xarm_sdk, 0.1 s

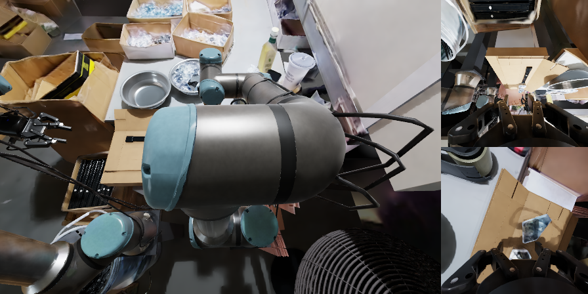R 453 -95 67, -16 0 -99, -93 -33 16, 79. L 352 469 160, -3 -89 -45, 100 -4 0, 50. Camera -8 -88 754, 43 -5 -90, -5 -100 3
right.set_servo_cartesian([453.1, -95.0, 67.1, 171.0, 2.8, -71.2])
right.set_gripper_position(768)
left.set_servo_cartesian([351.8, 469.5, 160.4, -180.0, 63.2, 87.9])
left.set_gripper_position(487)

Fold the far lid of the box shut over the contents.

right.set_servo_cartesian([511.8, -45.1, 66.2, 175.1, 3.7, -47.0])
right.set_gripper_position(773)
left.set_servo_cartesian([351.8, 469.5, 160.3, -180.0, 63.1, 87.9])
left.set_gripper_position(482)
